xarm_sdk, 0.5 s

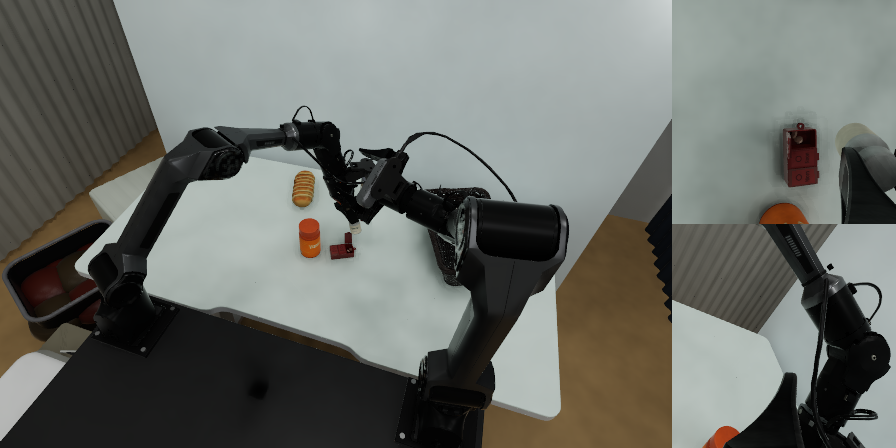R 299 -51 356, 40 91 -7, 76 -29 58, 79. L 401 -28 140, -7 -41 -91, -87 -42 25, 22. Camera -296 -210 846, 67 22 -72, 31 -95 1
right.set_servo_cartesian([299.2, -51.3, 355.9, 96.6, -54.5, 150.7])
right.set_gripper_position(676)
left.set_servo_cartesian([401.0, -27.7, 140.3, 164.5, -19.1, -59.3])
left.set_gripper_position(188)

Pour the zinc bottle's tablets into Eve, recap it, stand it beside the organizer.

right.set_servo_cartesian([299.4, -51.4, 355.8, 96.6, -54.5, 150.7])
right.set_gripper_position(685)
left.set_servo_cartesian([404.4, -64.6, 86.4, 176.2, -10.8, -61.9])
left.set_gripper_position(0)
